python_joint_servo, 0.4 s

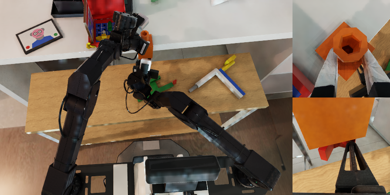R joints 48 170 -110 -42 -61 15, 519 10 -98, 96 -26 -11, -26 -97 -1, 0. L joints -25 148 -123 19 -15 10, 539 30 22, 57 -53 -63, -68 -73 -1, 32. Camera 6 55 705, 38 -3 -93, -6 -100 0
right.servo_j([0.830, 2.962, -1.921, -0.740, -1.072, 0.270])
right.gripper.move(0.000)
left.servo_j([-0.429, 2.586, -2.155, 0.336, -0.259, 0.171])
left.gripper.move(0.032)

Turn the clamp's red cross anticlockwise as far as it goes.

right.servo_j([0.817, 2.976, -1.943, -0.739, -1.057, 0.254])
left.servo_j([-0.425, 2.593, -2.165, 0.334, -0.243, 0.174])
left.gripper.move(0.000)
